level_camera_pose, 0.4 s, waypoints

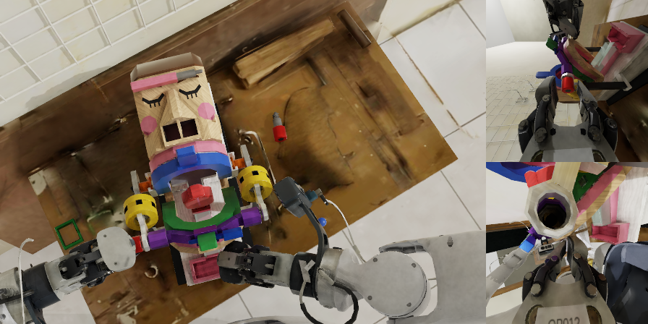R -30 912 101, -91 37 20, 36 93 -5, 0. L -153 888 116, 91 3 41, -2 100 -4, 36. Camera 1114, 0 97 26, 100 0 0
R493728275409537520536593495000 L462722279591503541498600496036

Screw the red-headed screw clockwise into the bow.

R493729274 L456723277591503541498600496036
